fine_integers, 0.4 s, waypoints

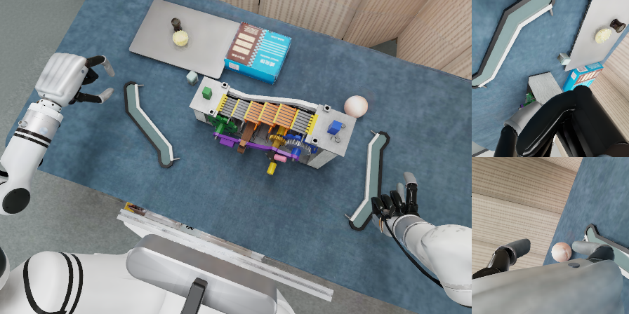R 358 -337 142, 99 -2 -16, -16 -32 -94, 52, tips 2 91 131, -7 136 148, -14 81 85, -30 80 74, -46 82 66. L 346 370 186, 46 -56 -69, 88 16 45, 26, tips 8 96 122, 27 120 144, 22 86 74, 40 82 70, 57 84 62. Camera 138 -5 751, 24 8 -97, 33 -94 1
35823,-33668,14179,-15724,11547,-13618,5187,227,9085,13116,-700,13604,14760,-1355,8078,8541,-2984,8045,7415,-4640,8186,6633,34639,37025,18650,16401,16649,-1099,2608,799,9645,12171,2744,12001,14419,2161,8601,7361,4036,8174,6971,5678,8389,6161

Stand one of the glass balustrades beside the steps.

35197,-35594,12023,-19753,7556,-13612,5810,231,9152,13044,-700,13595,14759,-1355,8078,8541,-2984,8045,7415,-4646,8180,6651,34634,37049,18653,16398,16658,-1099,3067,786,9685,12107,2744,11998,14418,2161,8602,7361,4036,8174,6970,5683,8388,6170
